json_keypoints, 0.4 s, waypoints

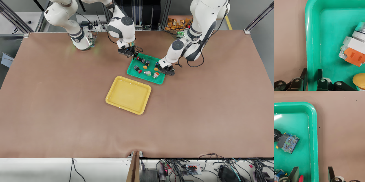R 214 -42 103, -1 0 -100, -35 -94 0, 46. L 327 262 27, 0 -1 -100, -35 -94 1, 16. Camera 828 26 939, -34 -2 -94, 0 100 -2
{"right": {"points": [214.8, -41.6, 223.0, 225.4, -10.4, 102.9, 202.5, -72.8, 103.1]}, "left": {"points": [327.1, 262.4, 147.4, 320.7, 244.9, 27.5, 333.3, 278.4, 27.3]}}

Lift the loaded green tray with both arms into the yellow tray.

{"right": {"points": [216.0, -39.3, 143.4, 226.8, -8.2, 23.3, 203.8, -70.4, 23.5]}, "left": {"points": [322.3, 265.4, 146.3, 318.1, 255.4, 26.4, 325.4, 274.5, 26.3]}}
